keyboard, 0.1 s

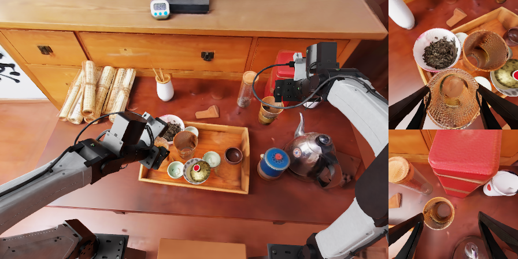R 311 540 479, 0 81 59, 100 -1 0, 89. L -121 594 307, 36 78 51, 82 0 -58, 73. Camera 709, -1 85 53, 100 1 0

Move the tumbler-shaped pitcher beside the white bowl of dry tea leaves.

L> r1 x5
